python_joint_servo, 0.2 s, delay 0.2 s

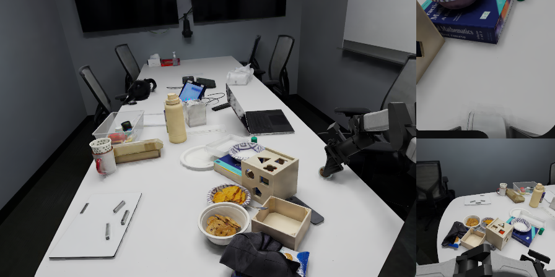R joints -51 170 141 -44 -48 -54, 434 -377 21, 71 30 -64, 26 -95 -17, 67. Camera 82 549 618, 67 -61 -42, -70 -71 -8
arm.servo_j([-0.895, 2.963, 2.469, -0.763, -0.833, -0.941])
arm.gripper.move(0.067)

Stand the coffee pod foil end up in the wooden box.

arm.servo_j([-0.872, 2.556, 1.929, -0.410, -0.724, -0.696])
arm.gripper.move(0.066)
